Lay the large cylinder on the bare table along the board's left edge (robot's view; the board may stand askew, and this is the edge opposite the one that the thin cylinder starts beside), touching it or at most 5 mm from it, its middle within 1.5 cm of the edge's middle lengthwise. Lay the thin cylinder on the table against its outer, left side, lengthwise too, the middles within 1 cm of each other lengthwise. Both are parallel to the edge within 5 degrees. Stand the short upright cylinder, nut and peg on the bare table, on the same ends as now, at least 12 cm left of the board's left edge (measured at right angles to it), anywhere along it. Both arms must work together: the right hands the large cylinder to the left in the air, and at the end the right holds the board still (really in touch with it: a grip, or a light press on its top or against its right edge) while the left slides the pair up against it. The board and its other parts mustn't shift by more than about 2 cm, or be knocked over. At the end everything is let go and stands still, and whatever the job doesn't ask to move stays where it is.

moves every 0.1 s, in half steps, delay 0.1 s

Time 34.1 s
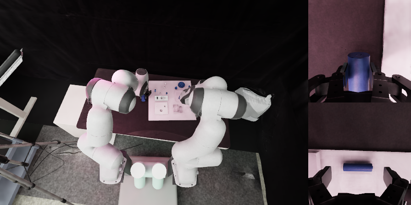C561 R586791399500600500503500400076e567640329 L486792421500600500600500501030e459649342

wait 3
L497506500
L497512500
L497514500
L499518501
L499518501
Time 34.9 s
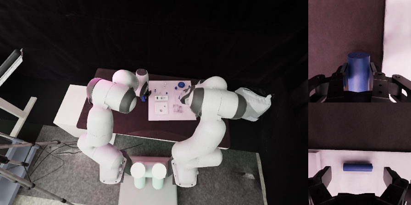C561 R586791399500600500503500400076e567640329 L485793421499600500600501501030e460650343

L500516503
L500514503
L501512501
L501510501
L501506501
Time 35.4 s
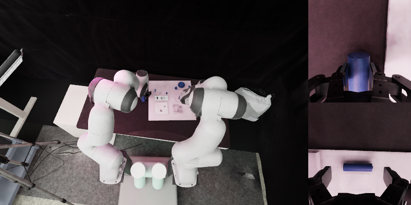C561 R586791399500600500503500400076e567640329 L485796421499600501600501501030e461651344

hold
L501502501500500497524
L503500500500500497524
L501500499499500496524
L501500499499500496515
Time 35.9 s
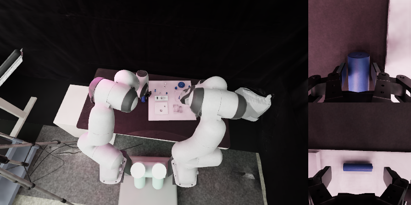C561 R586791399500600500503500400076e567640329 L485796422499600501600501501047e461652345

L500500497499500496506
hold
hold
hold
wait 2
L502500496
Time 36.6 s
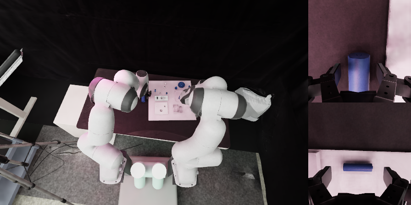C561 R586791399500600500503500400076e567640329 L485796422499600501600501502054e461652345

hold
hold
hold
hold
hold
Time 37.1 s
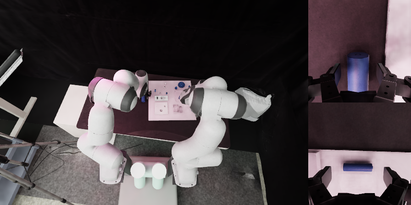C561 R586791399500600500503500400076e567640329 L485797422501600500600499501054e460651345

hold
L499480499
L499462499
L503432500
L507406499
L505412493
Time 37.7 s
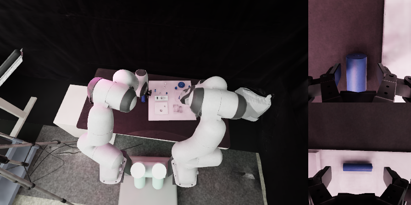C561 R586791399500600499503499400076e567640329 L487792423502600502600498501054e459650343

L526418496496500504482
L544428498495500507482
L562438504495498507486
R500504500 L579452513497498508500
R499510499 L584466519497496508500
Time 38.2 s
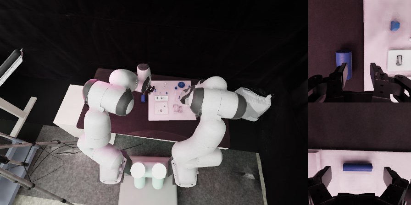C561 R586791399500600499503499400076e567640329 L496780424505600502600495500035e458646338

R499516499 L588476524495496510500
R497516500 L561490521497496511500
R499518501 L562500525497496511500
R498518504 L566508529497494511500
R500520506 L579508532497494511500
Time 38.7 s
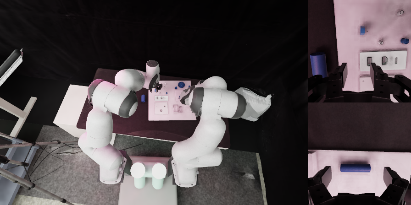C561 R586793398500600498503498400076e567641330 L510776427505600502600495499035e463648339

R498518507 L562506528497494511500
R500518508 L568510528497496511500
R500516508 L570514531497496511500
R498516510 L577518533498496513500
R498514510 L562516528499496511500
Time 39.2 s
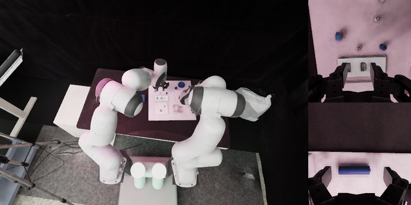C561 R586795397500600497502497400076e568642331 L523777430505600501600495499035e469654343

R498512510 L555526526499496511500
R498510510 L543532524499494511500
R500508508 L536532522498494513500
R500506506 L531530520498494513500
R500504503 L526524517499496511500
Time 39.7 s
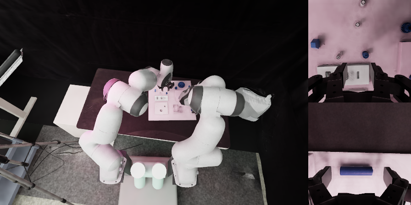C561 R586796398500600499503499400076e568642333 L532783433505600500600495500035e474660346

L519520515499496511500
L513518512499496511500
L506518510499494511500
L505518509499494511500
L505518509501496510500
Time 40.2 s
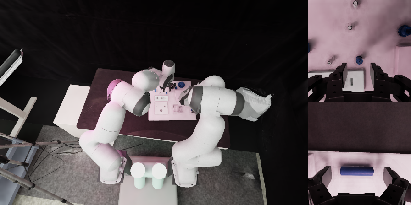C561 R586796399500600499503499400076e568643333 L534787434504600500600496500035e476664348

L507518507501496510500
L507512507501496510500
L505508509502496509500
L505502509502496509500
L505500509502496509500
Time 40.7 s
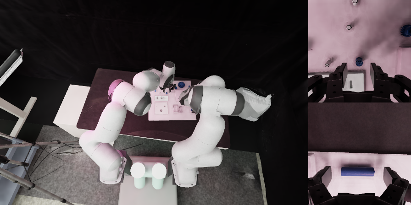C561 R586796399500600499503499400076e568643333 L535789434504600499600496499035e477666349

L505500509502496509500
L505500509502496509500
L502500509502496509500
L502500509502496509500
L502500506501496507500
L500500506501496507500
L500500506501496507500
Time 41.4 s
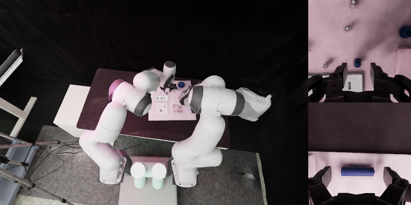C561 R586796399500600499503499400076e568643333 L535789434503600500600497500035e477666349

L498500504501496507500
L498500504501496507500
L498500504501496507500
L498500504501496507500
L498500504501496507500
L498500504501498507500
L498498504500498506500
L497498503
L497498503
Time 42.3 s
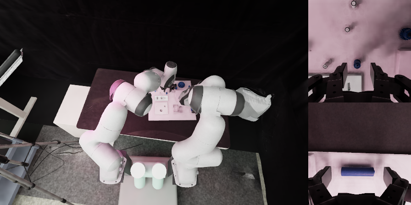C561 R586796399500600499503499400076e568643333 L536789435501600501600499501035e478667349

L494500502
L496500501
L494500500
L494498500
L496498501
L496498501
L496508498
L496518498
L496526498
L497530500
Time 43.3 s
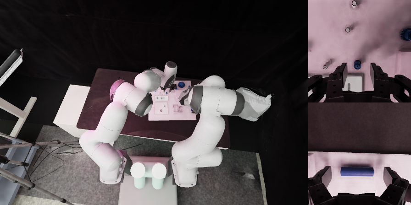C561 R586796399500600499503499400076e568643333 L535791434500600500600500501035e478668350

L499528501
L501524504
L502514506
L504508510
L504502510
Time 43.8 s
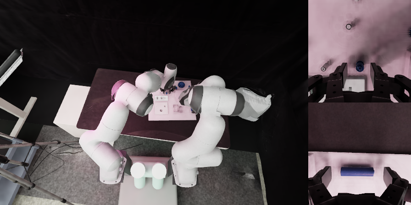C561 R586796399500600499503499400076e568643333 L535795433499600499600501501035e479670351

L504500510
R500500500500500500460 L502500509503500497464
R500500500500500500460 L502500509503500497464
R500500500500500500460 L501502507503500497468
R500500500500500500460 L501502507503500497478
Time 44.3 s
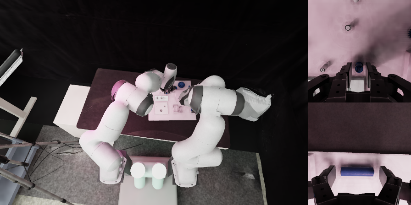C561 R586796399500600499503499400055e568643333 L535795434499600499600501501013e479670351

R500500500500500500460 L501502507503500497488
R500500500500500500460 L501502507503500497489
R500500500499500499460 L501502507503500497489
R500500500500500500460 L502502506503500497489
L501502504
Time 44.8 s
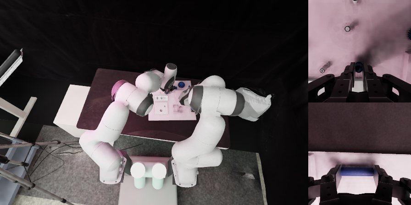C561 R586796399500600499503499400047e568643333 L535795434500600500600500501011e479670351

hold
hold
hold
R500480500 L499488499
R500462500 L499476499
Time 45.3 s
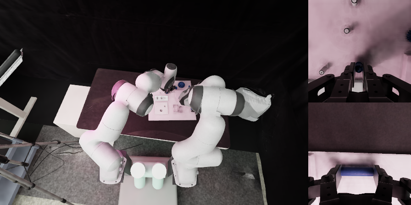C561 R586796399500600499503500400047e568642332 L535794435500600500600500501011e479670351

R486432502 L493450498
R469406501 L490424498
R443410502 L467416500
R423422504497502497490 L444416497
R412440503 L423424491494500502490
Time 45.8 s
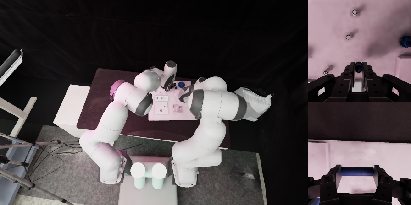C561 R580784402499600502503502400047e565639325 L534787439501600503600499503011e477667350

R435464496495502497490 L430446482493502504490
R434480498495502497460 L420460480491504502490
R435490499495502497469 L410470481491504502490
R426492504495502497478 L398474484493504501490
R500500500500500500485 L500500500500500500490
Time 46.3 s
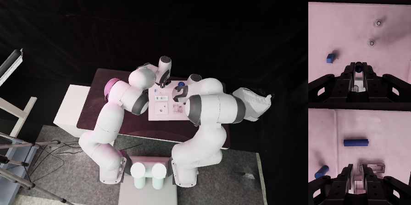C561 R565780404498600502503502400006e562636320 L522781441500600503600500505011e473662349

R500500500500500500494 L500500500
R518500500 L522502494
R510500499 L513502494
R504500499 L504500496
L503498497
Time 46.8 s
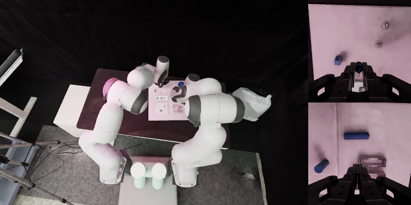C561 R565780404498600502502502400001e562636320 L521782442500600504600500504011e472661349

L503498497
L503498497
R507500502500514500535 L489498499
R510500502500530500535 L474498501497498500490
R513502502500544500532 L450496504
R515502502499552499524 L429496507
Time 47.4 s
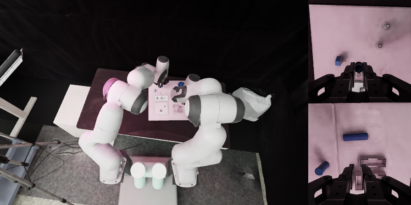C561 R566780404498600502493502400021e562636320 L520782442500600504600500505011e471661349

R514504501497552500515 L409496506
R514504504497552500507 L398494503
R511504503497542500500 L412490495496506498490
R510506505499538499500 L413484492497506497490
R510508505497538500500 L413482489497506497490
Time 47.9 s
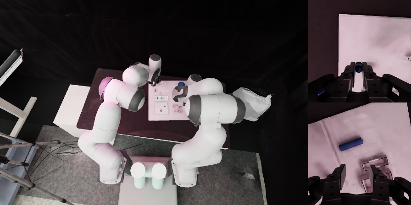C561 R569780403498600502466501406036e562636320 L504783447498600503600502507011e467660351

R510508505497538500500 L411482488497506497490
R511510506497538500500 L406484487497504497490
R512510508497540500500 L402484489498504494490
R511512509499538499500 L406484490498504494490
R511512512499540499500 L404484489498506494490
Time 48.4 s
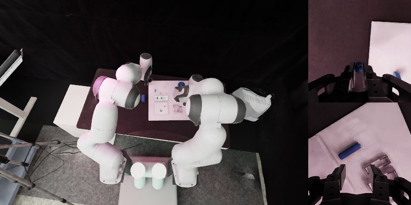C561 R572781403499600502446501416036e563637321 L487783449497600503600502507011e461658352

R511514512499540499500 L406484490498506494490
R511516512497538500500 L411484488498504494490
R512516513496538498500 L410486489498504494490
R513518515497540500500 L410486489498504494490
R513518518499540499500 L413486489498504494490
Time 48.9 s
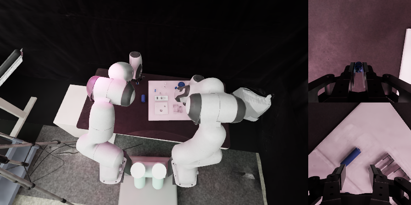C561 R574782403499600501429500429036e563637322 L469783452497600502600503507011e455656353

R512518516499540499500 L411486491498504494490
R510520518499540499500 L410486492498506494490
R507520517497538500500 L414486491498506494490
R507520517497540500500 L414488491499504493490
R507520517496540498500 L413492492499504493490
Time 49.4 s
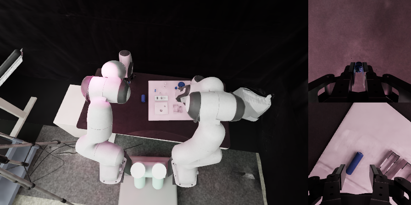C561 R576785403499600501415499447036e563638324 L451782454497600501600503507011e449656354

R505520517497538497500 L417494491498504494490
R505520517499540499500 L420504491498504494490
R502520517499540499500 L430514493498504494490
R503518516497538500500 L441520494498504494490
R500514516497528500500 L463518495498504494490
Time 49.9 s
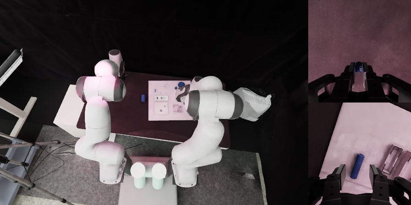C561 R577787403499600500406499467036e563639327 L435783454497600501600503507011e444656355

R500514516499528499500 L476524497498506494490
R500514516499528499500 L484526500500506494490
R500514516497528497500 L487528503500506494490
R500512516497526497500 L487526503500504494490
R500512516499522499500 L490522504500504494490
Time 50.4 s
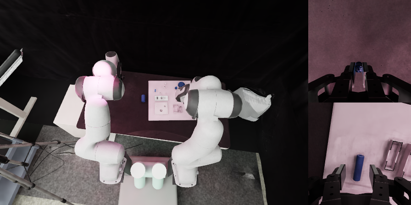C561 R577788403499600500402499481036e562640328 L431788454498600500600502506011e443658357

R500512516499518499500 L493518504500504494490
R500512516499516499500 L497518505500504494490
R499512514499516499500 L498518504499504493490
R499512514499516499500 L501520504499504493490
R498510515499512499500 L503516503500504494490
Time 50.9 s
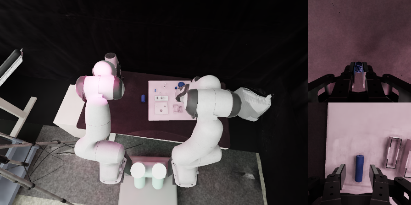C561 R578789403499600500401499489036e562640329 L429791454498600500600502506011e442660359

R499510514499508499500 L504510504500504494490
R500508516499506499500 L505506503500504494490
R500508516499506499500 L505502503500504494490
R500508516499506499500 L505500503500504494490
R499508514 L504500502500504494490
R499506514 L504500502500504494490
R499506514 L504502502500504494490
R499506514 L504502502500504494490
R499506514 L504502502500504494490
R499506514 L504502502500504494490
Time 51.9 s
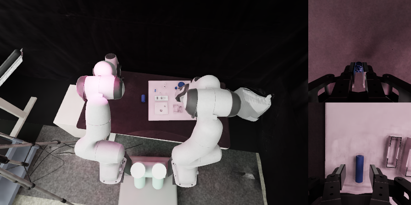C561 R578789403499600500400499492036e562641330 L429792454497600500600503506011e442661360

R499506514 L504500502500504494490
R498506510
R500504506
hold
hold
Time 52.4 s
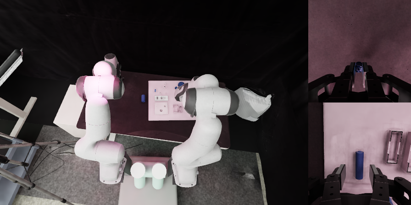C561 R577790405500600500400500493036e561641331 L429792454499600500600501505011e442661360

hold
hold
hold
hold
hold
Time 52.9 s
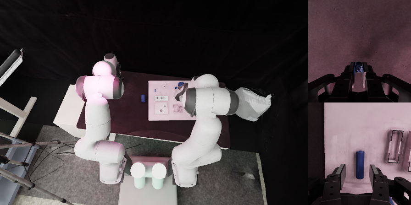C561 R578790405500600500400500493036e561642332 L429792454500600500600500505011e442661360

R498506494 L500506500
R495514494 L500512500
R496518496 L500516500
R496522496 L500518500
R497522500 L499516501
R497520503 L500514503
R498516507 L500510503
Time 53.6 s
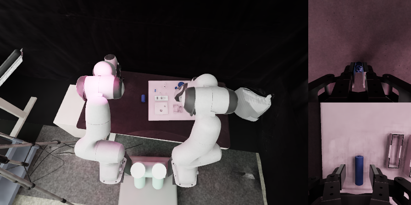C561 R577793404499600498400499495036e561643333 L429795454500600500600500505011e442662361

R498514507 L498508504
R498512507 L498506504
R498512507 L498504504
R498508507 L500502503500500500525
R498506507 L500502503500500500525
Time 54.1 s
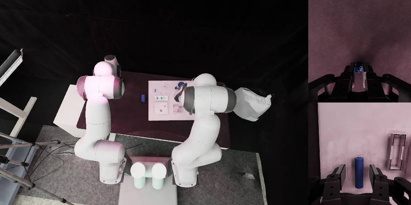C561 R577795404500600497400500495036e561643335 L429796454500600500600500505012e442663361

R498504507504496499500 L499502501500500500524
R498504507504496499500 L500502500500500500515
R500504506503496500500 L500500500500500500505
R500504506
R500502506
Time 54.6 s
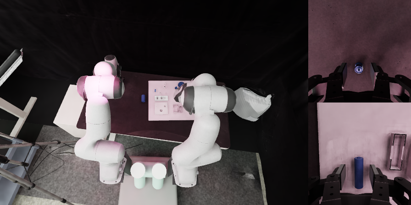C561 R577795404500600498400500495036e560644335 L429796454500600500600500505036e442663362

R498502504
R498502504
R498502504
R498502504
R498502504
R500502503
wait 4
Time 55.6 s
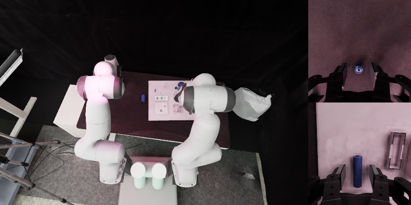C561 R577795404500600498400500494036e560644336 L429796454500600500600500505036e442663362

hold
hold
hold
hold
hold
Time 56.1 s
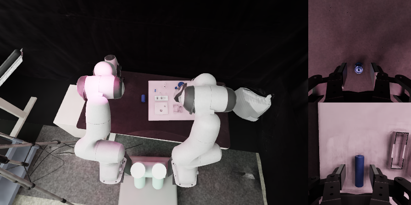C561 R577796405500600499400500494036e561644336 L429796454500600500600500505036e442663362

R499500499500500500464
R499500499500500500464
R499500499500500500466
R499500499500500500476
R500500497501500499485
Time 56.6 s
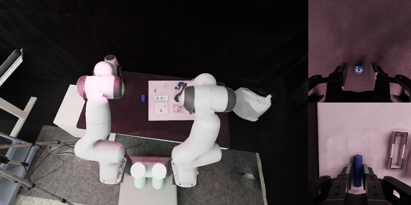C561 R577796405500600499400500494013e561644336 L429796454500600500600500505036e442663362

R500500497500500500487
R500500497500500500487
R500500497500500500487
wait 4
R500480497 L500492500
R500460497 L500484500
R483434499 L500476500
R469412498 L499466499
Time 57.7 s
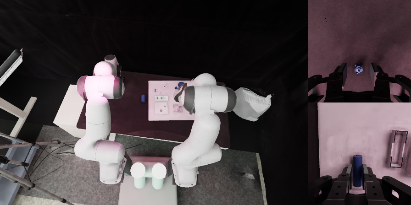C561 R577794406499600500400499493013e561643334 L429796455500600500600500505036e442663361

R465412497 L499466496
R445424495497504500490 L498460491
R430440493 L498458489497504500500
R417454494496504498490 L497454484496506501500
R434468492496502496490 L497462481494506502500
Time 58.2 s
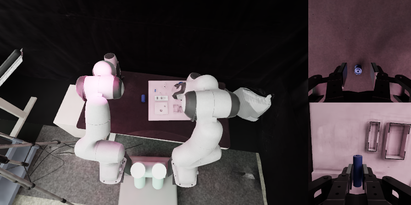C561 R566783408498600501400498494013e559639326 L430791457501600502600499504036e441661360

R431476495496502496490 L494458478494514502500
R429482496496504496490 L492456475494524502500
R419484500495504497490 L487452474493532504500
R436484501495504497490 L486458472493526504500
R432484507496504496490 L481456469493528504500
